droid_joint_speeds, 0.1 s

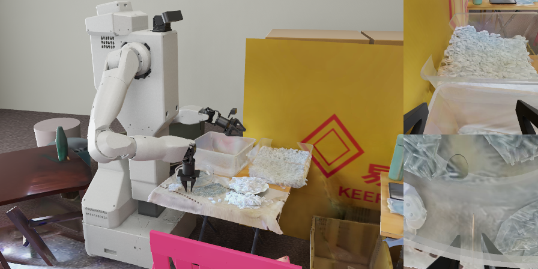R joints -17 -55 67 117 36 -43 67, 287 -173 12, -2 3 -100, 97 26 -2, 21. L joints -32 4 3 -127 4 27 -1, 441 247 181, 93 1 -37, 0 -100 -1, 89. Camera 893 -1730 902, -31 89 -34, 94 33 0

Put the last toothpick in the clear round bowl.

[0.00, 0.01, 0.02, 0.01, 0.08, -0.08, 0.08, 1.00, 0.00, 0.00, 0.00, 0.00, 0.00, 0.00, 0.00, 0.01]
